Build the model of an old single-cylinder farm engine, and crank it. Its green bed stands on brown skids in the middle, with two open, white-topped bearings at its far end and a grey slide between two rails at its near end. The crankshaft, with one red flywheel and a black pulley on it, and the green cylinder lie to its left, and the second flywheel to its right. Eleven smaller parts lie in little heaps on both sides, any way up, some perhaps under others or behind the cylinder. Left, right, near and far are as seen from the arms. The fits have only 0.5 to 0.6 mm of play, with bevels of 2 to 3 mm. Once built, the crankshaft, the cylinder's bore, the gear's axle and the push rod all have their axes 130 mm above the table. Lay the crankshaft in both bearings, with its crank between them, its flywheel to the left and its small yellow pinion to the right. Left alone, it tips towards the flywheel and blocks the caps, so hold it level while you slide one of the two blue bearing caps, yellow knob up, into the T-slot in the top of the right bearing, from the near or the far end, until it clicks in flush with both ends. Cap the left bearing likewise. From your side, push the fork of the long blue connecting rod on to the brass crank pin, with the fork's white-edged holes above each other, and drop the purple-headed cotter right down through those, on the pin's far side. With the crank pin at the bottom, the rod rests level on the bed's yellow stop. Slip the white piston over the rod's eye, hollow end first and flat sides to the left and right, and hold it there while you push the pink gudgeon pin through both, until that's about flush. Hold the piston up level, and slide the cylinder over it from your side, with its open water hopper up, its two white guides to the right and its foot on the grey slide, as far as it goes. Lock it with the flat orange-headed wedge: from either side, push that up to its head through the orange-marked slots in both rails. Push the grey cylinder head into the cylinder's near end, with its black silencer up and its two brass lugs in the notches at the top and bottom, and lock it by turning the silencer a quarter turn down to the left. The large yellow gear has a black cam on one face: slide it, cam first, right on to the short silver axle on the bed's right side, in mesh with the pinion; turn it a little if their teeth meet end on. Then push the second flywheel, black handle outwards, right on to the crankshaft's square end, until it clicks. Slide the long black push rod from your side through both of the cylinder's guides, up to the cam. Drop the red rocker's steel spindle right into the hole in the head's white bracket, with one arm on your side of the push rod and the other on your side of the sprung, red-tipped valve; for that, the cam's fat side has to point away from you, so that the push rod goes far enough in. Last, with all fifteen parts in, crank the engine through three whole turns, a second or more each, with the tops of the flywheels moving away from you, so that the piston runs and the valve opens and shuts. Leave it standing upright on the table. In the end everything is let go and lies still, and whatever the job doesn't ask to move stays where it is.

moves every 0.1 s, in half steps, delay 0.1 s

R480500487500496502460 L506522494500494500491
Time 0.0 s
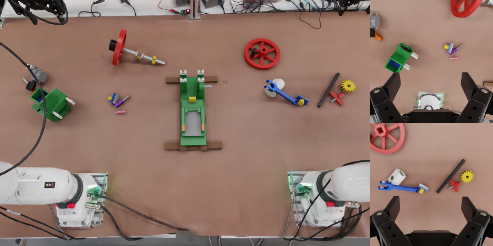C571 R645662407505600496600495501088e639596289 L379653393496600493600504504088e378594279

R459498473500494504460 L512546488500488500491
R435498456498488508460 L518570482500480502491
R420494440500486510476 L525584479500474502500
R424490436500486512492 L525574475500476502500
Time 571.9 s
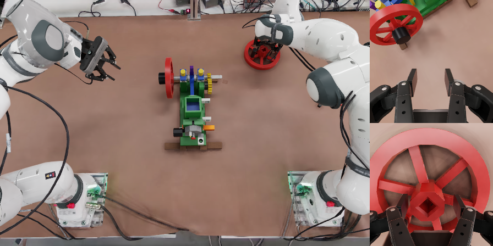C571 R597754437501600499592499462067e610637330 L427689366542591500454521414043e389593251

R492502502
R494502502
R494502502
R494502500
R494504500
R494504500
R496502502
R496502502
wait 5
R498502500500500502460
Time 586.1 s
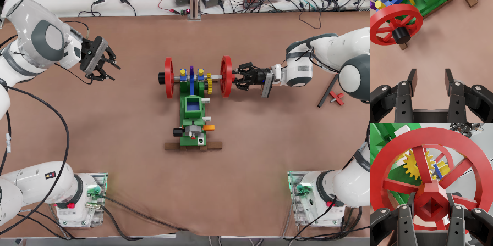C571 R543727385400499500501412547045e624625327 L427689366542591500454521414043e389593251

R480506505
R484506508
R488504508
R488504508
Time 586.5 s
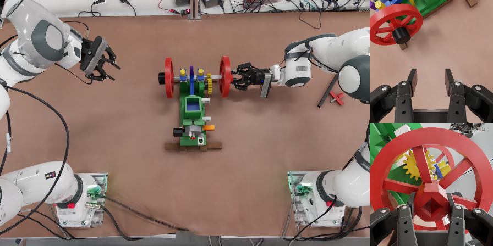C571 R541728385400500500500412547045e623625327 L427689366542591500454521414043e389593251

R488504508
R488504508
R488504508
R490504506
R492502504
R496502502
hold
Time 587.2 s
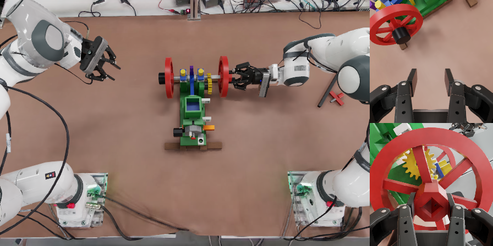C571 R540728385400501500499411547045e623625327 L427689366542591500454521414043e389593251

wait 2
R496500502
R492500502
R486500502
R480500501
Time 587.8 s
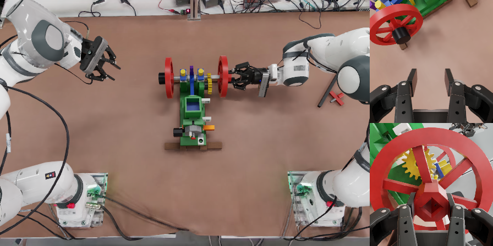C571 R539728385400501500499411547045e623625327 L427689366542591500454521414043e389593251

R474500501
R470500499
R472500499
R474500499
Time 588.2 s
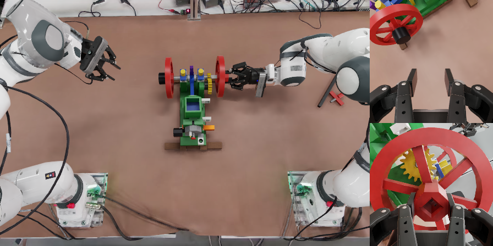C571 R535728385400501500499411547045e621625326 L427689366542591500454521414043e389593251

R478500501
R482500502
R482500502
R482500502
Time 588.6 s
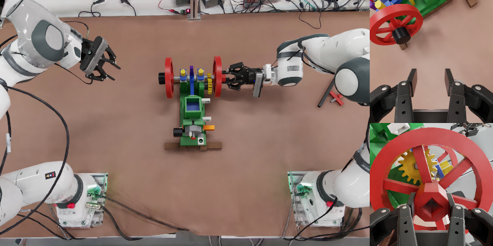C571 R533728385400502500498411547045e620625326 L427689366542591500454521414043e389593251

R480500501
R478500501
R476500501
R476500501
